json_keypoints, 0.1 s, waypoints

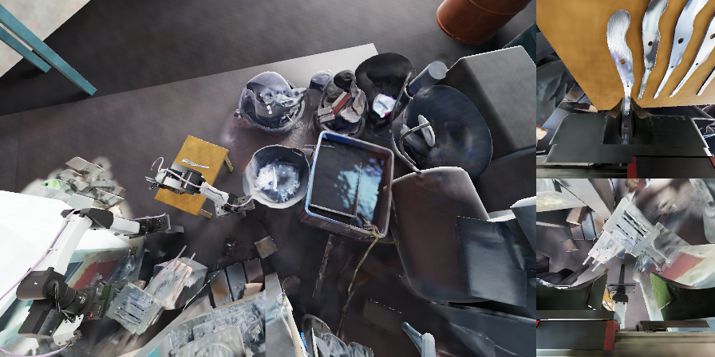R 276 -273 589, 48 -1 -88, -1 -100 0, 87. L -165 -34 234, -6 -4 -100, -77 63 2, 11. Camera 221 358 1477, -26 7 -96, 24 97 1
{"right": {"points": [218.9, -272.4, 694.4, 276.5, -219.8, 588.7, 275.6, -326.6, 589.0]}, "left": {"points": [-158.3, -29.4, 353.2, -177.4, -24.7, 233.8, -153.6, -44.1, 233.2]}}

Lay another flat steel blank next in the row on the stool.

{"right": {"points": [218.8, -272.2, 694.6, 276.5, -219.4, 589.0, 275.4, -326.4, 589.1]}, "left": {"points": [-160.6, -35.0, 340.2, -178.0, -40.4, 221.1, -162.9, -53.5, 221.2]}}
